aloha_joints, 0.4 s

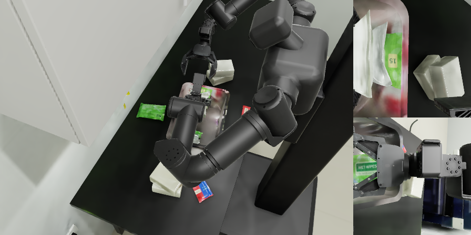R joints 84 -109 -60 -120 -56 -5 40, 328 -53 242, -13 87 -47, 99 14 0, 107. L joints 119 130 91 -130 56 38 -2, 299 -57 126, 10 -74 -67, -99 -15 1, 71. Camera 59 803 1167, 23 -55 -80, -92 -39 1
[2.079, 2.276, 1.590, -2.262, 0.982, 0.670, -0.028, 0.66, 1.469, -1.901, -1.039, -2.093, -0.976, -0.087, 0.703, 0.99]

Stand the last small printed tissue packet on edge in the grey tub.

[2.091, 2.294, 1.577, -2.234, 0.957, 0.654, -0.029, 0.45, 1.468, -1.900, -1.039, -2.094, -0.976, -0.086, 0.703, 1.00]
